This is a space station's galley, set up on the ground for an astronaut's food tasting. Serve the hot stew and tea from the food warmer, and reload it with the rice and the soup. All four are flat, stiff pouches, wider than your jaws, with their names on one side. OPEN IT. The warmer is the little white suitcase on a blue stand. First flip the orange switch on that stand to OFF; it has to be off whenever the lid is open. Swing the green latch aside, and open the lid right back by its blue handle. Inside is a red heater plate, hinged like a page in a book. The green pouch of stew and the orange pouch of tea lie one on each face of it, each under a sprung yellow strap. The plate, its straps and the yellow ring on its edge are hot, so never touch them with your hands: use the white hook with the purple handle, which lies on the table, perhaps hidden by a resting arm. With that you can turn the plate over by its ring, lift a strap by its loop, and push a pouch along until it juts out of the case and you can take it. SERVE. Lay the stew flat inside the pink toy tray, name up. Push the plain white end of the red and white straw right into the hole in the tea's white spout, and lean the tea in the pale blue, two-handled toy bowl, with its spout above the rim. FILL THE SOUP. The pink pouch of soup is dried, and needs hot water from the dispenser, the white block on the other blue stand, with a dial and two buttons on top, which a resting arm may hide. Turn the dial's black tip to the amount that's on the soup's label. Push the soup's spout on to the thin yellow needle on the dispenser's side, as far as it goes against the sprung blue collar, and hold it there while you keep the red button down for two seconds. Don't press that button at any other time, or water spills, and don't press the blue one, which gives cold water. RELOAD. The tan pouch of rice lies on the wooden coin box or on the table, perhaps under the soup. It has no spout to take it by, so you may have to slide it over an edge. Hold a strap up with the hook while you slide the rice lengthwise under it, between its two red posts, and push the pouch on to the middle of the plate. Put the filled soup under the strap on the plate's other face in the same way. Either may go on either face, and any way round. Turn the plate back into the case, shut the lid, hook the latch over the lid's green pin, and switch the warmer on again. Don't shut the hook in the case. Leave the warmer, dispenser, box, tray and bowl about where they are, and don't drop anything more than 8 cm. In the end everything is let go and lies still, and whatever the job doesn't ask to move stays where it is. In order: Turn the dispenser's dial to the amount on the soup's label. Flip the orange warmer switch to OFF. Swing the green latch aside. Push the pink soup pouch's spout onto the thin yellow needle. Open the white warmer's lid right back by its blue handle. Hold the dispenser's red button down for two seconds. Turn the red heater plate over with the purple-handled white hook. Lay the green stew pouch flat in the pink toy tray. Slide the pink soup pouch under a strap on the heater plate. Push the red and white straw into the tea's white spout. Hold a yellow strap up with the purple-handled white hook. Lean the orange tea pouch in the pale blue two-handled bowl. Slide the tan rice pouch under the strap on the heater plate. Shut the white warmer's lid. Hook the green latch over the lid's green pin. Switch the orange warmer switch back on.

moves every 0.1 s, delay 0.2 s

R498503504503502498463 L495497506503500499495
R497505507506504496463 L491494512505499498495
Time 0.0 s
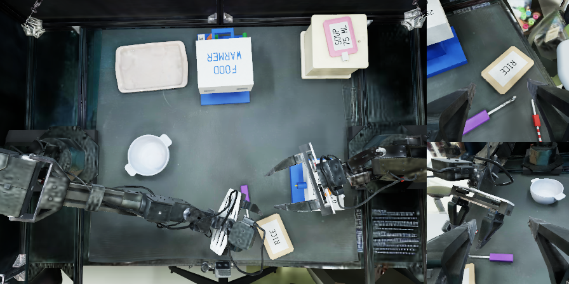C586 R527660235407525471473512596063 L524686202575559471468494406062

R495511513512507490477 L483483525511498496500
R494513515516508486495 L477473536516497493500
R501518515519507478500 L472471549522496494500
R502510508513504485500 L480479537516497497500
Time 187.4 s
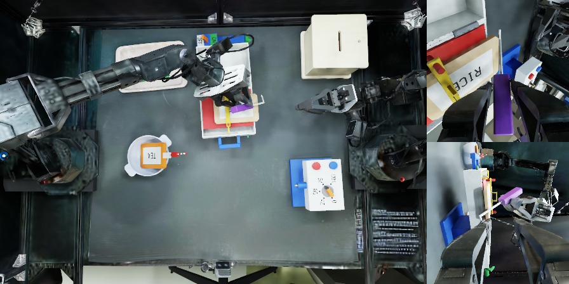C586 R551682285403501476500400498026 L520679288566568468573433511020

L490495494
L495497496
L498496496
L498497496
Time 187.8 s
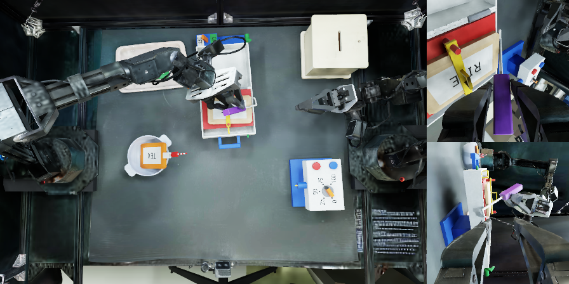C586 R551682285403501476500400498026 L516678286566568468574434512020

L499496496
L499496496
L500497496
L500496497
L501497497
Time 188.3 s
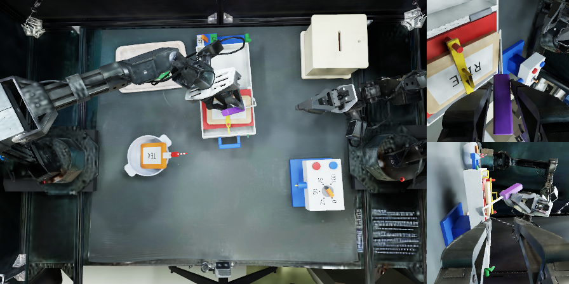C586 R551682285403501476500400498026 L516678286566568468574434512020

L501497497
L501497498
L501498498
L501498499
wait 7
L502496500
L503493500
L503483499500498498490
L504475498500496496490
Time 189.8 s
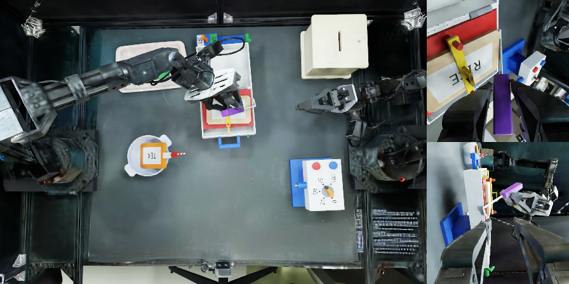C586 R551682285403501476500400498026 L515678286565568467574434511020

L504468497496488498490
L502467495491481501490
L500473493485473506490
L499478491480468508490
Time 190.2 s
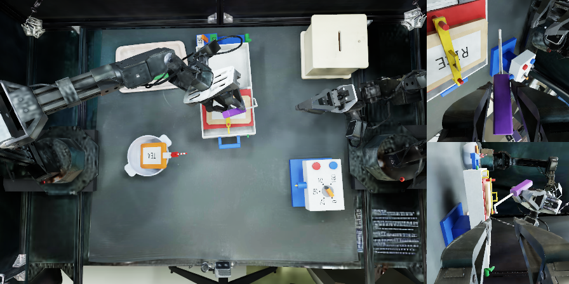C586 R551682285403501476500400498026 L516671284569566470573435522020

L498484490477466509490
L498488490477465508490
L498491492476465507490
L498493491476465506490
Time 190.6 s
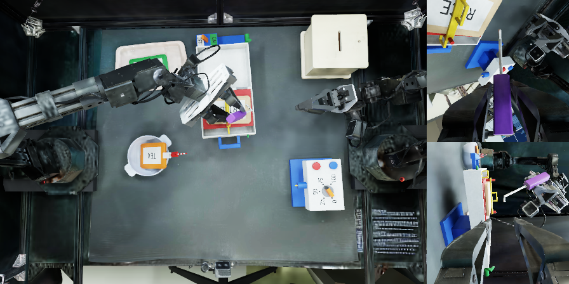C586 R551682285403501476500400498026 L513665281571567480561455566020

L498497492476467505490
L498500491477468504490
L499505494481474503490
L499509495486480502490
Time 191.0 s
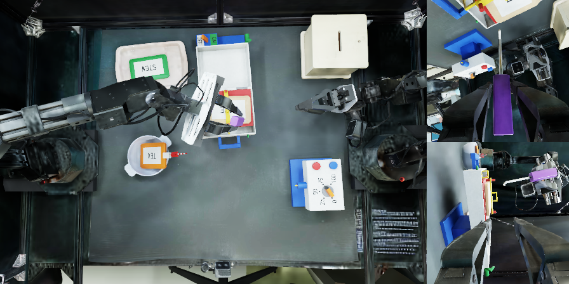C586 R551682285403501476500400498026 L510664277573568489527487595020

L500510499492488501490
L500509501496494500490
L501507503498497500490
L501505503
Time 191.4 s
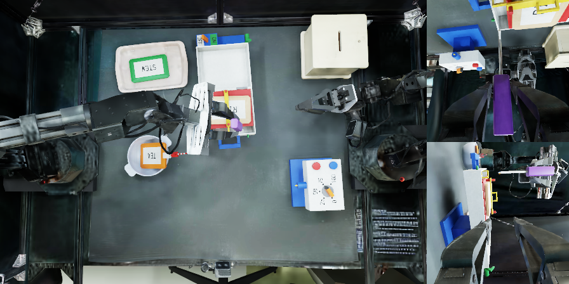C586 R551682285403501476500400498026 L509667274573568493506504600020

L501503503
L501503503
L501503503
L501503503
L501503503
L501503502
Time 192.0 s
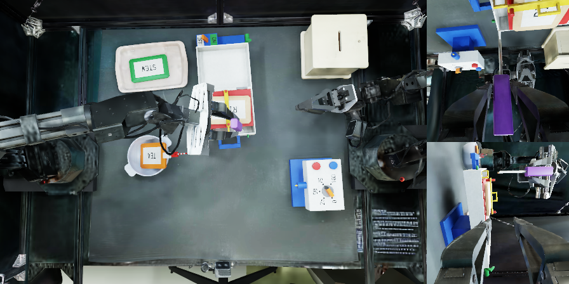C586 R551682285403501476500400498026 L509668274573568494505504600020

L500503501
L500503501
L500503501
L500503501
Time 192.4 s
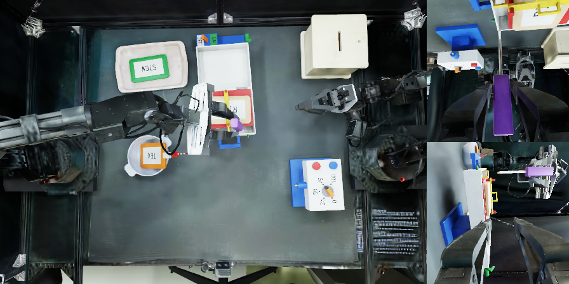C586 R551682285403501476500400498026 L509668274574567494504505600020

hold
hold
hold
hold
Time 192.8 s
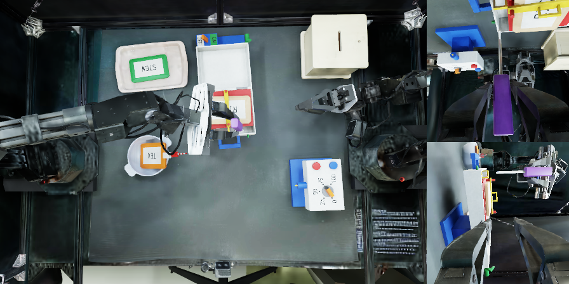C586 R551682285403501476500400498026 L509668274573568494504505600020

L498506502
L497513502
L496516503501499501490
L496517503
L497514502
L498512502
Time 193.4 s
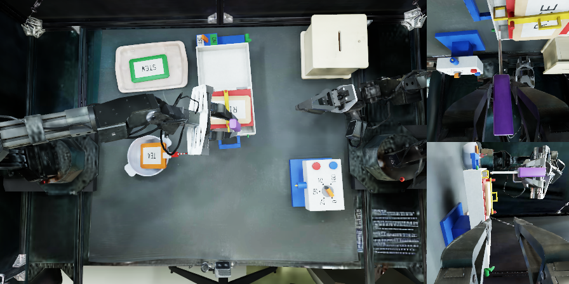C586 R551682285403501476500400498026 L508673275573568494503505600020

L499507501
L499503501
hold
hold
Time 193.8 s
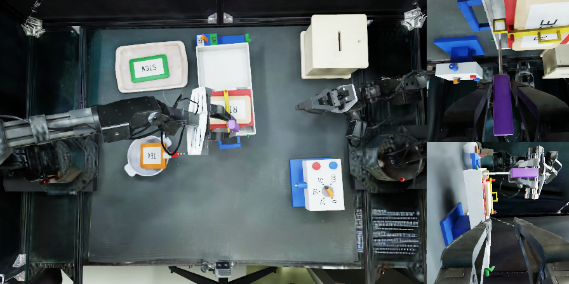C586 R551682285403501476500400498026 L507676275573568495503505600020

hold
hold
L497500501
L495499501
L493498500
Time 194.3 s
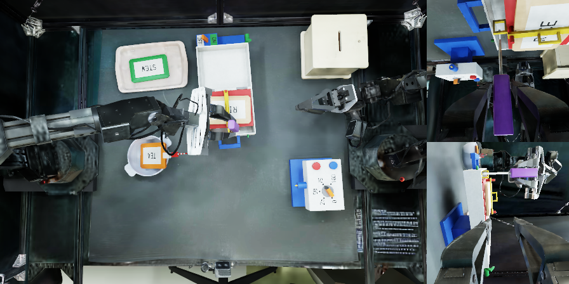C586 R551682285403501476500400498026 L507677275573569495503505600020

L491495500
L490493500
L491494501
L494496500
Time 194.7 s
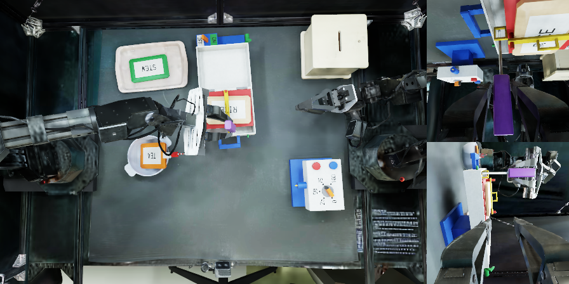C586 R551682285403501476500400498026 L505677275572569495503505600020

L497496500
L498493500
L499490500
L499482502
